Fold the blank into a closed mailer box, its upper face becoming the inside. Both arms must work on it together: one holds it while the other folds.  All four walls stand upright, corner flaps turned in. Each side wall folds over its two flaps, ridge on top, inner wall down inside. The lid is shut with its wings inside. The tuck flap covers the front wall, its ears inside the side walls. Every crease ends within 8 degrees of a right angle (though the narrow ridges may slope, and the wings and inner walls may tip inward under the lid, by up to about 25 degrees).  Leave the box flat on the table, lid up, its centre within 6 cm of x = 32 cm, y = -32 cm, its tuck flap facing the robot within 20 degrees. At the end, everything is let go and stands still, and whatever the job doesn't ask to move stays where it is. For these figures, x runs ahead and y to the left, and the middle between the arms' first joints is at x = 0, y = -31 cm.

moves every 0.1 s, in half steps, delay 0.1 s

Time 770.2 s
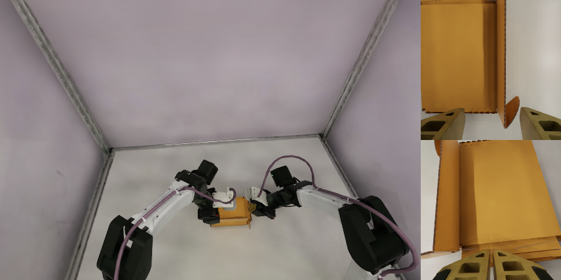C548 R532706346427568503505502600000 L501696338536593501503499400041

R500506500 L518506503
R500512500 L534514508
R500518498 L534528506
R502524498 L522538507
R500524500 L508540508
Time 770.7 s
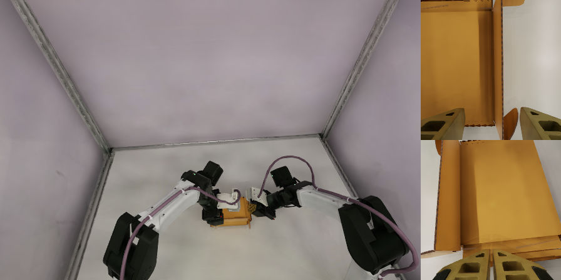C548 R532706345427569502505503600000 L505699338536593498502497400041

R498524506 L501544510
R498524508 L498546506
R498526508 L496544506
R498526508 L486532505
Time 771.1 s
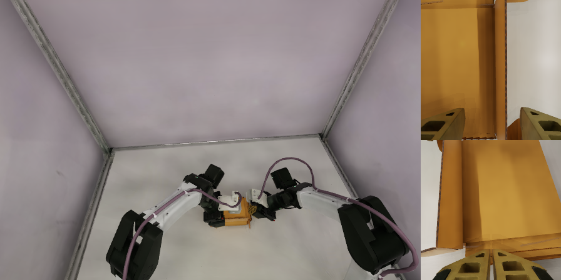C548 R532707345427569502505503600000 L505703338536593498502497400041

R498524508 L476522505
R498524506 L470514502
R498524506 L468506500
R498524504 L470500500506500496500
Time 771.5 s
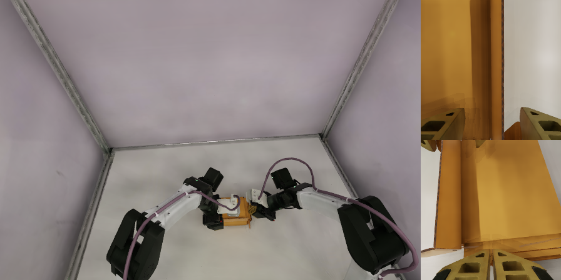C548 R532708345427568503505502600000 L503707337535594497503496400041

R500522504 L474492497508502494500
R500518502 L480484499510502495500
R500510502 L482478503512502493500
R502508500 L487476509512502493500
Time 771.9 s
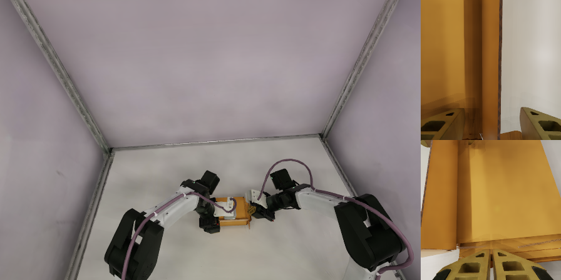C548 R531709346426568503505502600000 L500710335533594495504493400041

R502508500 L487478509510502493500
R504508500 L491480510510502493500
R504508500 L492480508510502493500
R504508500 L501480510510502493500
R504508498 L513478515510502493500
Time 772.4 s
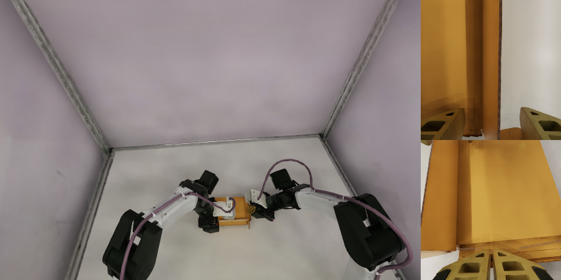C548 R531709346426567503505502600000 L500709335534594496504494400041

R504508500 L522478509508502494486
R504508500 L528480504508502494486
R504508498 L524480507508500494480
R504508498 L522480507508500494487
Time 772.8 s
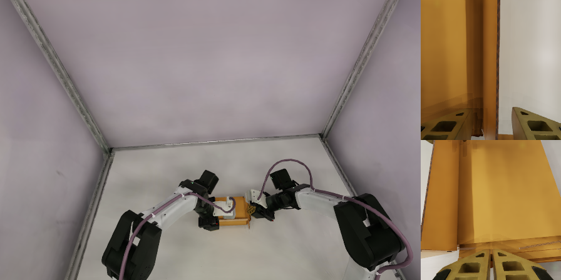C548 R531709346426567503505502600000 L500709335534594497504495400027

R504508498 L515480511508500494487
R504508498 L511480513508498494493
R504508498 L511482513506500494500
R504508498 L511482511506500494500
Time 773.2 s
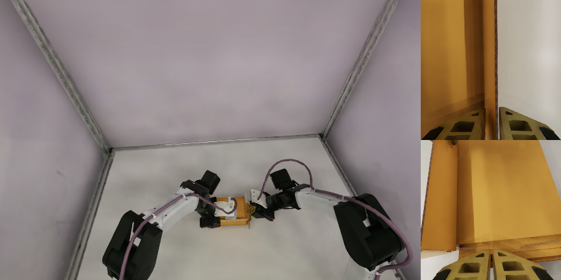C548 R531709346426567503505501600000 L501708335535594498503496400007

R504508498 L510482509504500496500
R504508498 L508486506
R504508498 L508488504504500496494
R504508498 L504492500502500498494
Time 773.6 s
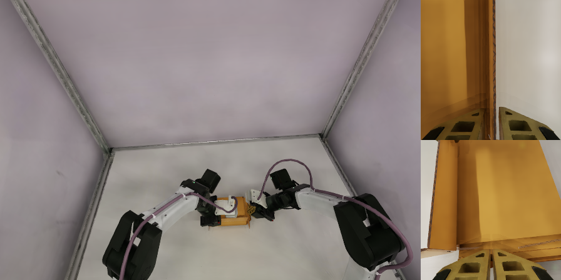C548 R531709346426567503505501600000 L502707336535594499503498400004

R504508498 L504494498
R504508498 L504496498
R504508498 L504498498
R504508498
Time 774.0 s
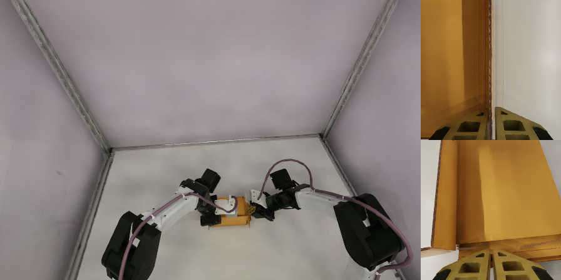C548 R531709346426567503505502600000 L502706337536593500504498400001

R504508498
R504508498 L502496498
R504508498 L502492498
R504508498 L502488498
R504508498 L502484500
R504508498 L502480500
R504508498 L504474500
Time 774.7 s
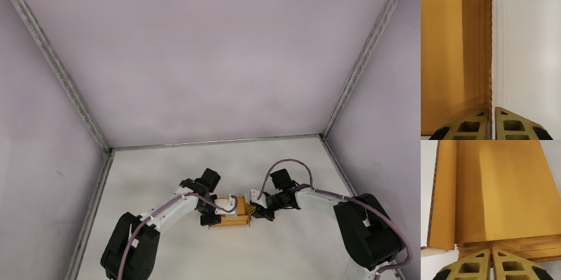C548 R531709346426567503505502600000 L502705337536593500504499400001

R504508498 L502472502
R504508498 L502470502
R504508498 L502472504
R504508498 L502472504
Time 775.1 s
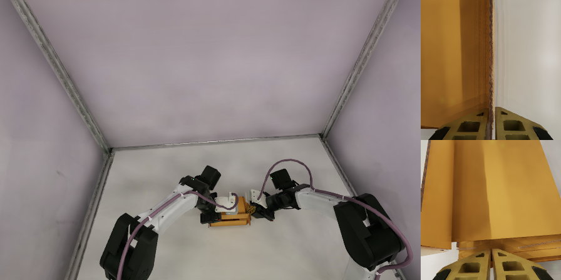C548 R531709346426567503505502600000 L502702337535594501504499400001

R504508498 L502480502
R504508498 L502482504
R504508498 L502482504
R504508498 L502482504
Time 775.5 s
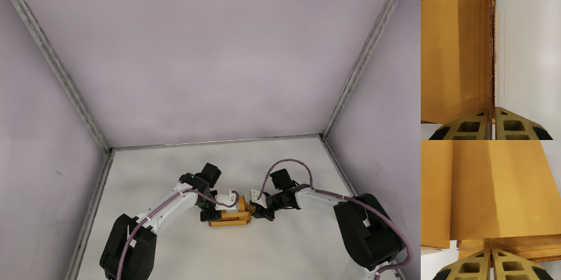C548 R531709346426567503505501600000 L502699338535594501504499400001

R504508498 L502482504
R504508498 L502482506
R504508498 L502484504
R504508498 L500490502
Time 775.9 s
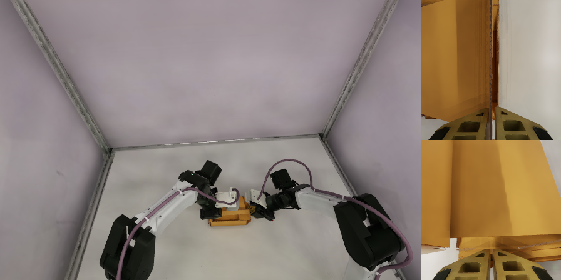C548 R531709346426567503505501600000 L503696339535594502505500400001

R504508498 L500498500496502496500
R504508498 L500500500494502496500
R504508498 L500500500494502496500
R504508498 L500500500494502496500
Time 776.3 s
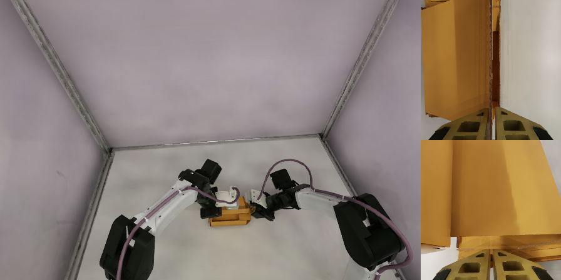C548 R531709346426567503505501600000 L503695339534594502505501400001

R504508498 L500502498494502496500
R504508498 L502504496494502496500
R504508498 L504506494496502498500
R504508498 L502506496
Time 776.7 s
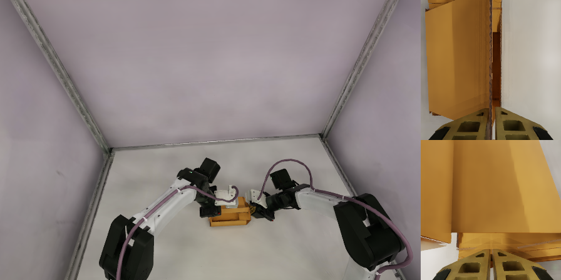C548 R531709346426567503505501600000 L502695340536593502505500400001

R504508498 L504506496
R504508498 L502506496
R504508498 L502506498
R504508498 L502506498
R504508498 L504506498
R504508498500502502500 L502506498
R504508498500502508500 L502506498
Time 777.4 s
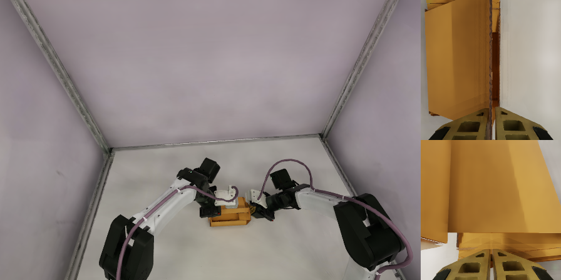C548 R531709346426567503505501600000 L502695339536593501505500400001

R504508498499502512500 L502506498
R502506498499502514500 L502506500
R500508498499500514500 L502504500
R500506498499500514500
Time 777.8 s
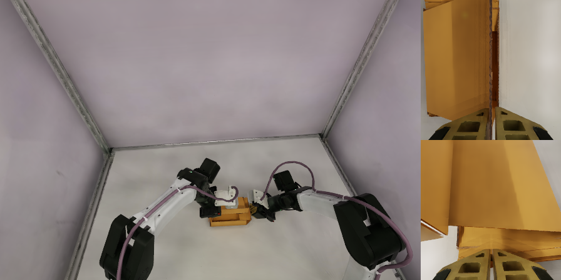C548 R531709346421562503505501600000 L502695339536593500504499400001

R500508498499500514500
R500508498499502514500
R500508498497502514500 L502492506
R500508498497502514500 L501482512
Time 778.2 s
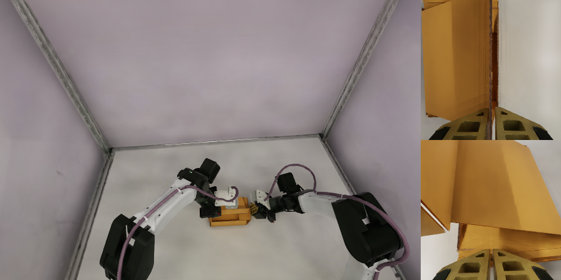C548 R531709346416554503504501600000 L502695339536593500504498400001

R502508498497502510500 L501472518
R502508498 L501464524
R502510498 L498462528
R502510498 L498462528
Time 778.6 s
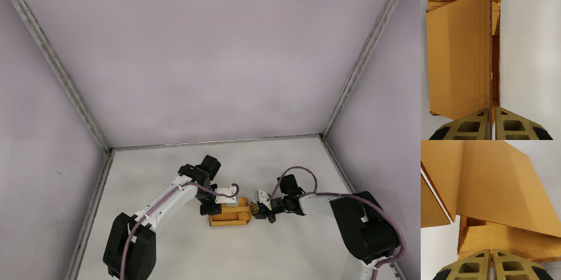C548 R531709346412548503504501600000 L503693341535594499504497400001

R504510498496504496500 L498466530
R504510498496504496500 L498468530
R504510498496504494500 L496470530
R504510496496502494500 L496470530
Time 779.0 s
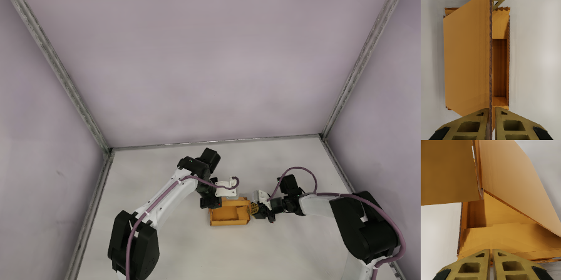C548 R531709346412547503504500600000 L503689344535594500503498400001

R504510496496502494500 L496472532
R504510496496502494500 L496474532
R504510496496502494500 L494476532
R504510496496502494500 L494478532
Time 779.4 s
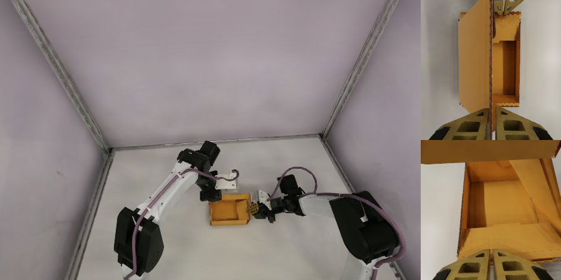C548 R531709346412547503504501600000 L503685349535594500503499400001

R504510496496502494500 L494480532
R504510496496502494500 L494482532
R504510496496502494500 L495488520
R504510496496502494500 L495490518
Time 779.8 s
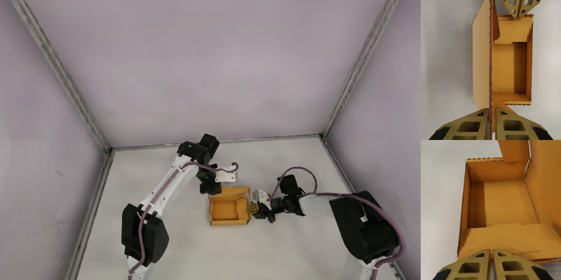C548 R531709346412547503504500600000 L503682355535593501502500400001

R504510496496502494500 L493492514496496498500
R504510496496502494500 L493490518
R504510498496502494500 L493492514496496498500
R504510498496502494500 L493492512496496498500
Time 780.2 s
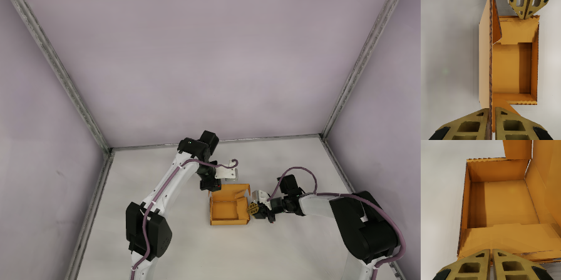C548 R531709346412547503504500600000 L503682358536593501502501400001

R504510498498502494500 L493494512494496498500
R504508498498502494500 L493494516496496498500
R504510498498502494500 L491494516496494498500
R504510498496502494500 L492494508494494498500
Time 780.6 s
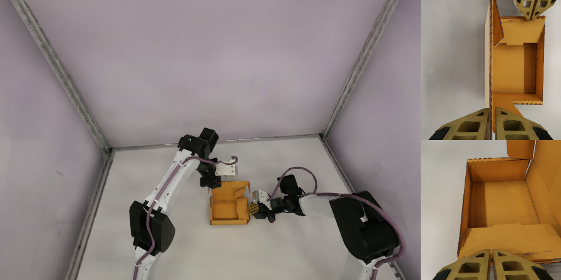C548 R531709346412547503504500600000 L503681360536593501501501400001

R504510498496502494500 L492496502494494500500
R504510498496502494500 L492496498494494500500
R504510498496502494500 L492496498496494500500
R504510498498502494500 L492496498496494500500
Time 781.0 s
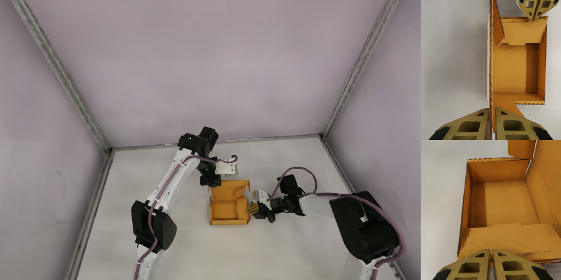C548 R531709346412547503504500600000 L503681361536593501501500400001

R504508498496502494500 L492496498496494500500
R504510498496502494500 L492496498496494500500
R504510498496502494500 L492496500
R504510498496502494500 L494496500
R504510498496502494500 L498496500
R504510498496502494500 L498496502
